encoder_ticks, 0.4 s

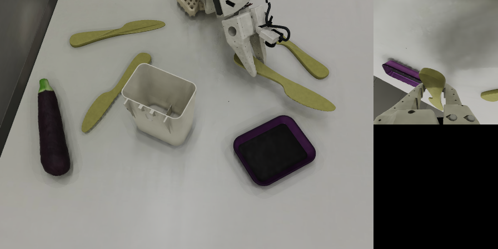R joints -24 -56 87 12 121, 163 77 42, 66 29 -69, -65 68 -34, 21. Camera 479 -40 495, -43 0 -90, 2 100 -1
1779,1416,3041,2185,3425,21

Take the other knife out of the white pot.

1778,1562,3077,2030,3445,31
